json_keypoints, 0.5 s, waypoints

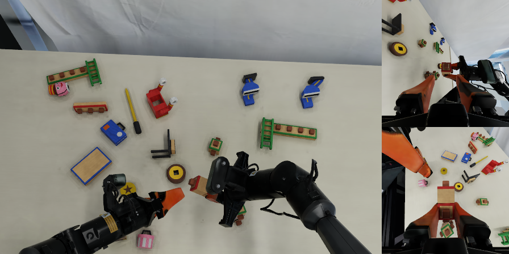R 248 -81 165, 14 60 -79, 97 -23 0, 31. L 221 10 195, 54 -78 -30, -8 -41 91, 50. Camera -17 -42 989, 46 2 -89, 4 -100 0
{"right": {"points": [231.4, -152.8, 259.4, 223.6, -74.8, 165.0, 273.1, -86.6, 164.9]}, "left": {"points": [156.1, 103.8, 231.2, 218.4, -4.5, 226.6, 224.0, 24.2, 162.7]}}

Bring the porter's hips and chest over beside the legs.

{"right": {"points": [230.4, -152.4, 260.4, 236.9, -77.4, 166.4, 256.4, -82.1, 166.2]}, "left": {"points": [168.4, 78.7, 224.6, 229.7, -30.1, 221.8, 234.9, -3.6, 158.2]}}
